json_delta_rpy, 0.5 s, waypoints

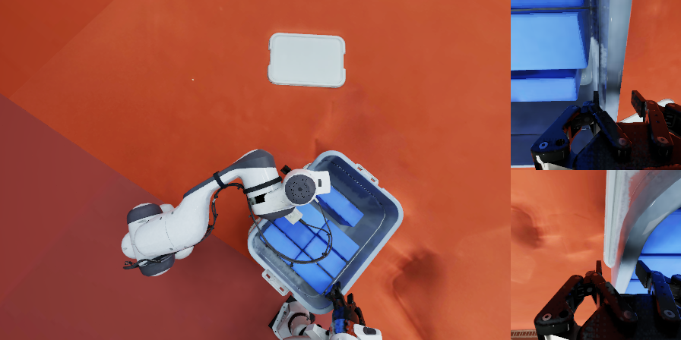R 285 -250 550, 47 -3 -88, 6 100 0, 52. L 491 107 551, 25 -1 -97, 6 100 0, 51. Camera 310 164 1394, 13 10 -99, 63 -77 0

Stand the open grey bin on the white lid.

{"right": {"position": {"x": 0.5, "y": -17.2, "z": 71.5}, "rotation": {"roll": 0.3, "pitch": 0.0, "yaw": 0.1}, "grip": 1.00}, "left": {"position": {"x": -1.6, "y": 15.5, "z": 70.0}, "rotation": {"roll": -0.2, "pitch": 0.5, "yaw": 0.1}, "grip": 1.00}}
